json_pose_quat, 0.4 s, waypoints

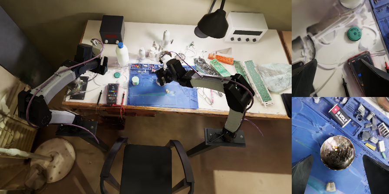R 335 -61 74, 60 47 -65, 62 -78 0, 87. L 325 314 152, 68 -26 -69, -35 -94 1, 72. Camera -238 25 984, 42 2 -91, 6 -100 1
{"right": {"position": [0.335, -0.061, 0.074], "rotation": [0.136, -0.857, -0.299, -0.397], "gripper": 0.087}, "left": {"position": [0.325, 0.314, 0.152], "rotation": [0.074, 0.905, -0.163, 0.386], "gripper": 0.072}}

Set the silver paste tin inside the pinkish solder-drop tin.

{"right": {"position": [0.330, -0.066, 0.077], "rotation": [0.136, -0.857, -0.297, -0.399]}, "left": {"position": [0.326, 0.313, 0.154], "rotation": [0.075, 0.903, -0.167, 0.388], "gripper": 0.071}}
